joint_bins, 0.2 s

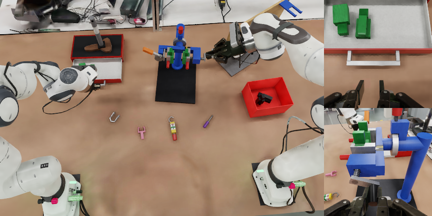R joints 15 0 -3 -129 72 124 -115, 527 -234 306, 12 83 -55, 99 -14 1, 18. L joints 14 13 -25 -143 59 170 -63, 508 383 79, 34 -2 -94, -3 -100 1, 30. Camera -164 24 1267, 41 -2 -91, -6 -100 -1

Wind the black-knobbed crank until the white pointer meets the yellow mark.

129 126 129 120 132 131 123 1 128 128 128 128 128 128 128 86
